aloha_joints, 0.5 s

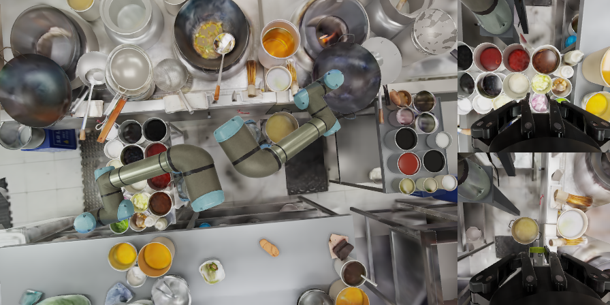R joints 29 -108 126 -109 -90 28, 282 -470 241, 1 0 -100, 100 2 1, 36. L joints 193 -108 126 -108 -91 10, -203 533 242, 0 1 -100, -100 -5 0, 36. Camera -14 -1 1349, 4 -3 -100, -8 -100 3
[3.370, -1.891, 2.198, -1.892, -1.584, 0.182, 0.42, 0.498, -1.877, 2.191, -1.898, -1.569, 0.489, 0.42]

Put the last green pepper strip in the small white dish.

[2.844, -1.915, 2.214, -1.879, -1.583, 0.023, 0.41, -0.096, -1.915, 2.213, -1.874, -1.579, 0.284, 0.42]
